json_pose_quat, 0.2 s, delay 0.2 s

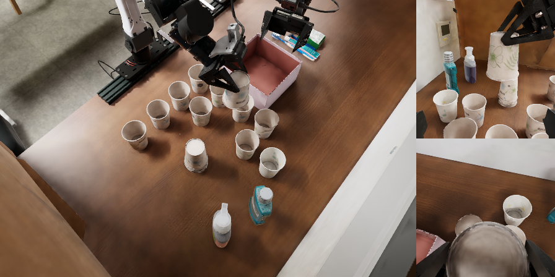R 414 -259 275, 76 25 -60, 30 -95 -1, 54. L 406 -70 251, 24 -97 -1, -97 -24 2, 91. Camera 665 -661 871, -30 35 -89, 76 65 0
{"right": {"position": [0.414, -0.259, 0.275], "rotation": [0.072, -0.885, -0.135, -0.439], "gripper": 0.054}, "left": {"position": [0.406, -0.070, 0.251], "rotation": [0.436, 0.565, -0.433, 0.550], "gripper": 0.091}}

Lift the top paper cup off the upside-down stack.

{"right": {"position": [0.418, -0.189, 0.293], "rotation": [0.133, -0.854, -0.260, -0.431], "gripper": 0.048}, "left": {"rotation": [0.436, 0.564, -0.434, 0.551], "gripper": 0.092}}
